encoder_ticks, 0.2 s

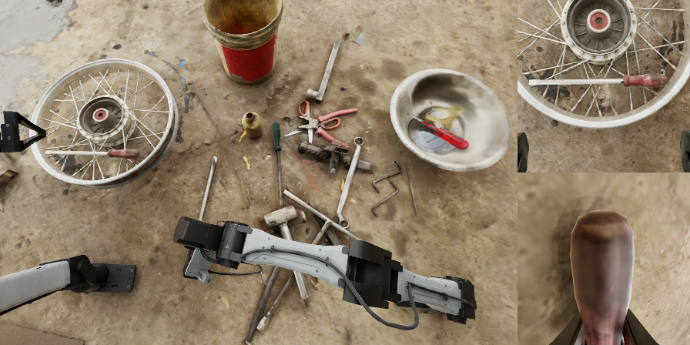R joints 79 152 129 -33 -2 -92, 115 185 6, 7 55 -83, 12 82 56, 23. L joints 13 79 101 -86 6 11, 277 486 300, 44 -1 -90, 0 -100 2, 98. Camera 72 -3 722, 32 3 -95, 4 -100 -2
2950,3774,3513,1668,2027,1002,23,2198,2951,3194,1069,2121,2177,98

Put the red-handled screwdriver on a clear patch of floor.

2950,3777,3515,1671,2029,1000,0,2198,2951,3194,1069,2121,2177,98
